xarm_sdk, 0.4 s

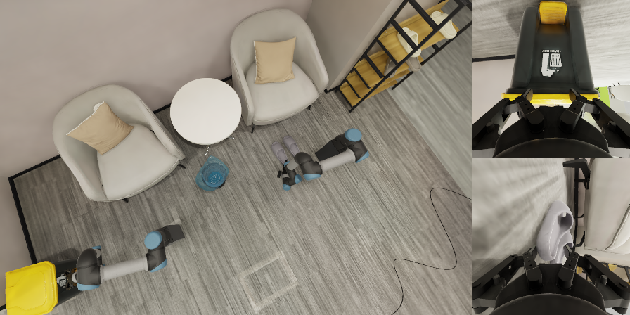R 117 -436 -541, 78 -49 -40, 31 -25 92, 61. L 62 1660 -184, 18 89 -41, -98 19 0, 81. Camera -149 265 1869, 22 -11 -97, -46 -89 0
right.set_servo_cartesian([116.8, -436.3, -541.5, 113.5, -2.4, 56.7])
right.set_gripper_position(613)
left.set_servo_cartesian([62.3, 1660.4, -183.7, -179.4, 65.5, -100.4])
left.set_gripper_position(808)

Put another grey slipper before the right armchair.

right.set_servo_cartesian([102.8, -431.9, -540.3, 120.1, -2.5, 56.4])
right.set_gripper_position(668)
left.set_servo_cartesian([62.2, 1660.2, -184.0, -179.4, 65.5, -100.4])
left.set_gripper_position(805)
